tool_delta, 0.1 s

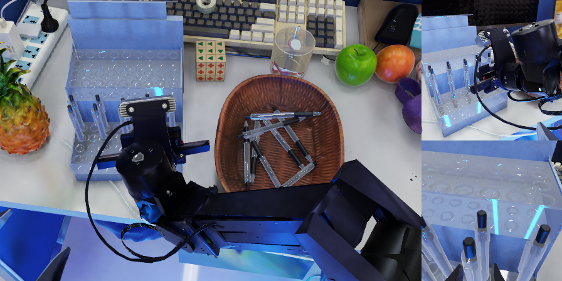R -76 616 436, -18 28 94, 98 -1 19, 21. L -195 539 211, 52 2 85, 85 1 -52, 88. Camera 724, 3 83 55, 100 -4 0

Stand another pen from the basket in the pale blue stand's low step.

R498500482500496493501 L500500500
